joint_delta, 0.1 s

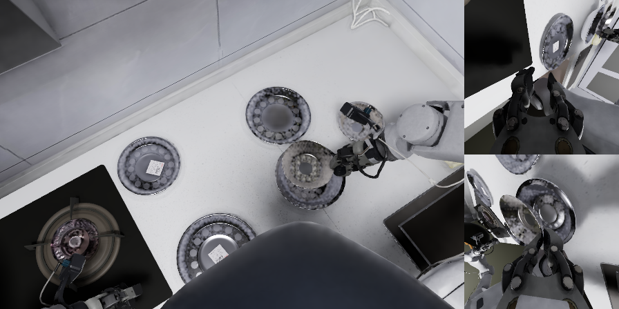R joints -92 31 55 -113 70 -5 28, 309 -374 99, 30 47 -83, -46 -69 -55, 2. L joints 71 -21 -60 -115 -26 16 -59, 297 174 112, 0 -71 -71, 0 -71 71, 23. Camera 172 3 938, 32 -20 -93, -52 -85 0

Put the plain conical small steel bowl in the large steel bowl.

R505503483505484477506498 L500500500500500500500501
